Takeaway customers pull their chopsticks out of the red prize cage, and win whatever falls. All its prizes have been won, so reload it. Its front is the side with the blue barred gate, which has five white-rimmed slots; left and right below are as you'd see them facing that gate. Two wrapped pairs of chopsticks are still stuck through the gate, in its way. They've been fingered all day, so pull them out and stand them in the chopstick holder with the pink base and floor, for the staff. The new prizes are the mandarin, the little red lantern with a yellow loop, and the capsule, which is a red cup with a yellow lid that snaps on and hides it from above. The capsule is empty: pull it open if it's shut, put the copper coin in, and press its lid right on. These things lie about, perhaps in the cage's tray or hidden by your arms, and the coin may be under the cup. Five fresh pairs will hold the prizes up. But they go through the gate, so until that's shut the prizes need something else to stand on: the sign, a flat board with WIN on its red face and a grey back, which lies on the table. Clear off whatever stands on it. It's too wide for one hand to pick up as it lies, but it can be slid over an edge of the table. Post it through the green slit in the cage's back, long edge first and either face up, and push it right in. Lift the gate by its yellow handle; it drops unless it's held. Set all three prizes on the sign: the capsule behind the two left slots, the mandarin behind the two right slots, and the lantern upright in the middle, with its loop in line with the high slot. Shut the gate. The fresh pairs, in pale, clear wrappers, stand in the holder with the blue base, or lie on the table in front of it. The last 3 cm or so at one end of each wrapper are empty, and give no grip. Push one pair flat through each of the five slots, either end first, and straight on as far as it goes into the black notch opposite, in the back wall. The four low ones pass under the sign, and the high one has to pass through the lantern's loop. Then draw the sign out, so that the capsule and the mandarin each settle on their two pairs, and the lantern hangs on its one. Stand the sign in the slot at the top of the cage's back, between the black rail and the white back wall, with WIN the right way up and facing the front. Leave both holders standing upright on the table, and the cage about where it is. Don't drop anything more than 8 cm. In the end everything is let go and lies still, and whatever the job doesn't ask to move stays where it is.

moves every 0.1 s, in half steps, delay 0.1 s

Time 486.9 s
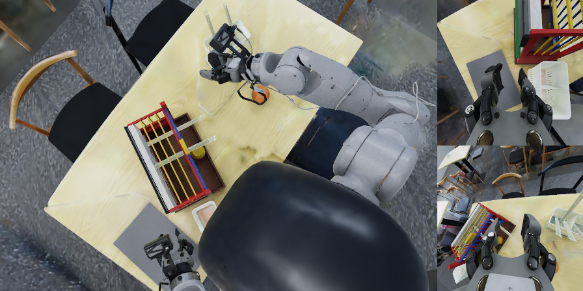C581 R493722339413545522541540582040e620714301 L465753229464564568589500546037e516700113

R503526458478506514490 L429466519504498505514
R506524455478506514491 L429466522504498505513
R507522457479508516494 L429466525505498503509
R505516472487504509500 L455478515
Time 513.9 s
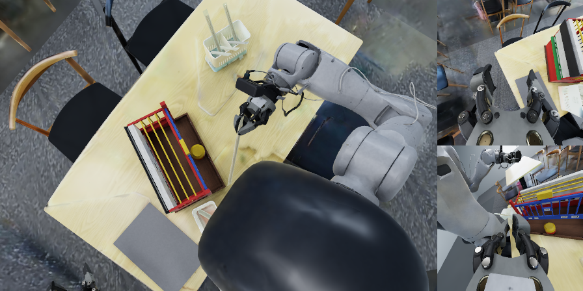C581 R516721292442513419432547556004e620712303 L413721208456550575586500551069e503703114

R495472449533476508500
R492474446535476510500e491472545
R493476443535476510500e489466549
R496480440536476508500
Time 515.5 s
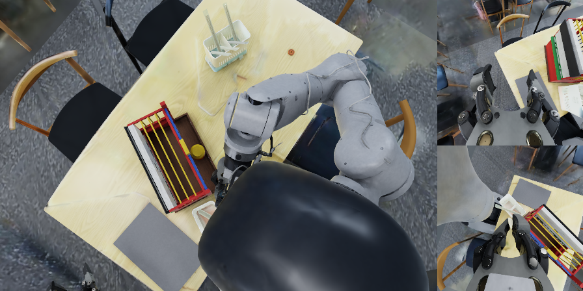C581 R506712245482570431403497523004e575706327 L413721208456550575586500551069e503703114

R480502440520480504500
R479514436522478504500
R484512442517480504500e409468489
R491532471507488502500e470472505
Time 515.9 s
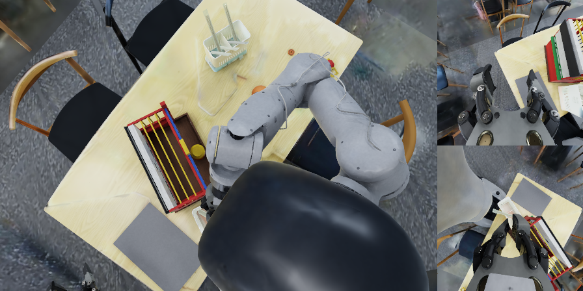C581 R503713236488577438401493511004e558703326 L413721208456550575586500551069e503703114

R491562502506496500500
R498564507
R501564507e529500512
R499568508e533496514
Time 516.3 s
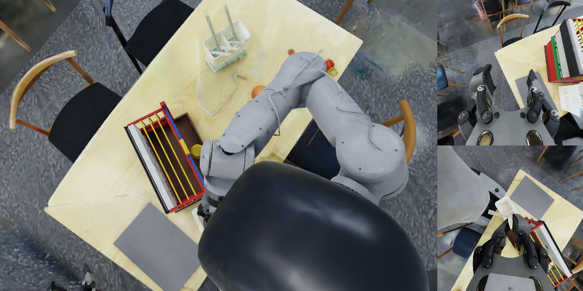C581 R501724233489578439401491507004e557702326 L413721208456550575586500551069e503703114

R500564516
R501556510
R501550507
R502544506e517500504
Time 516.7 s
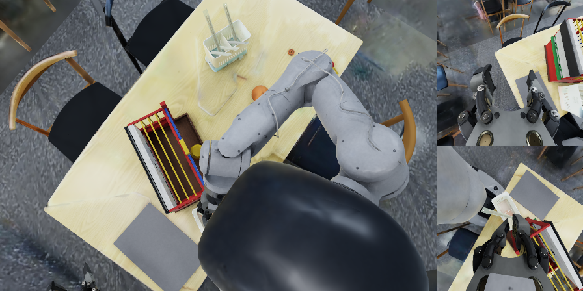C581 R500736236489579440401491507004e561703327 L413721208456550575586500551069e503703114

R501536504e512494508
R499530508
R501520504
R503516503
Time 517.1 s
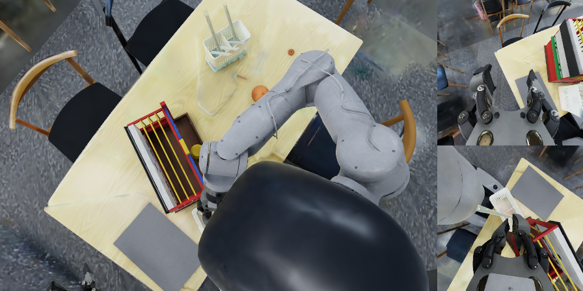C581 R499741236489579440401492507004e563704327 L413721208456550575586500551069e503703114

R503514500
R501516502
R503514500
R501514502
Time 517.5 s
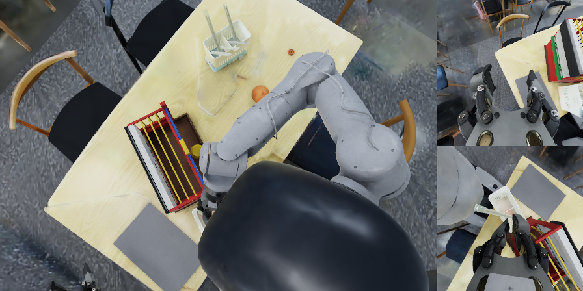C581 R499744237489579440401492507004e564705327 L413721208456550575586500551069e503703114

R501514502e504492507
R501512502e502488509
R501506504500500500522
R501502504500502500522
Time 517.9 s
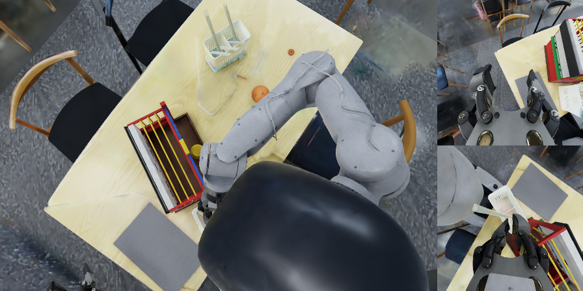C581 R500746236489579439401492507006e564704327 L413721208456550575586500551069e503703114

R501502502500500500516
R501500502
hold
hold
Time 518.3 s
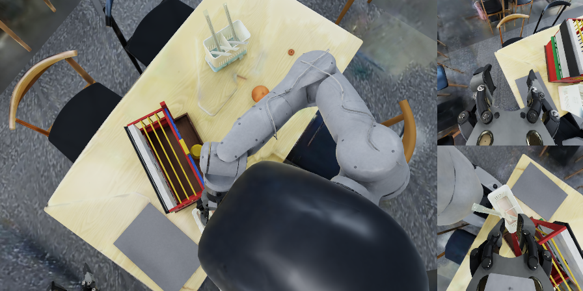C581 R500746237489579440401492507025e564704327 L413721208456550575586500551069e503703114

hold
hold
hold
hold
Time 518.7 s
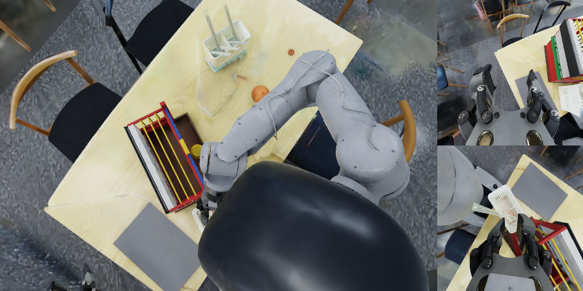C581 R500746237489579439401492507025e565704327 L413721208456550575586500551069e503703114

hold
hold
hold
R502462509
